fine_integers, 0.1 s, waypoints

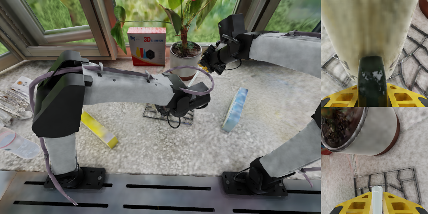R 425 -165 183, 61 29 -74, -30 -78 -56, 9. L 277 -3 107, 68 22 -70, 44 -88 15, 20. Camera -91 -2 560, 60 3 -80, 3 -100 -1
42508,-16472,18341,-24729,6502,-7547,872,27747,-277,10682,-27673,-7515,-11935,1965

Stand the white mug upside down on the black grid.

42482,-16412,18334,-24722,6501,-7566,168,27981,-1529,10103,-25086,-5938,-14816,0
